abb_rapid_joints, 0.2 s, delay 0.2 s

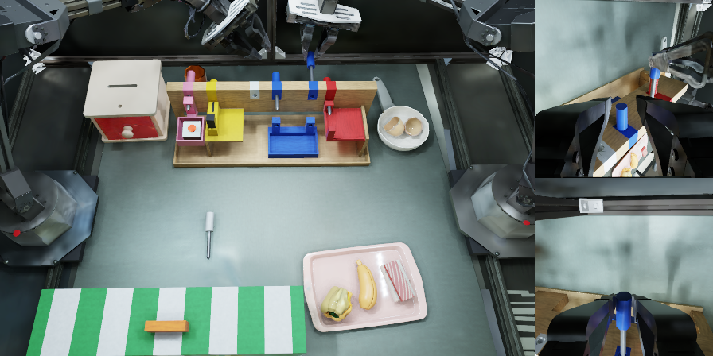R joints -48 31 -23 12 79 41, 338 -86 116, -12 19 -97, -1 -98 -19, 16. L joints 51 25 -5 -52 54 -10, 326 23 144, -12 -73 -67, -1 -68 73, 24. Camera -289 26 770, 44 -1 -90, -2 -100 1
T_ROB_R: MoveAbsJ [-47.5,31.1,-23.0,12.4,78.6,41.0], vmax, fine, tool0;
T_ROB_R: g_MoveTo 15.6;
T_ROB_L: MoveAbsJ [51.4,25.3,-4.6,-51.6,53.5,-10.2], vmax, fine, tool0;
T_ROB_L: g_MoveTo 24.1;

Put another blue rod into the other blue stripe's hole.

T_ROB_R: MoveAbsJ [-46.4,29.6,-20.3,12.4,77.2,41.9], vmax, fine, tool0;
T_ROB_R: g_MoveTo 0.0;
T_ROB_L: g_MoveTo 22.8;
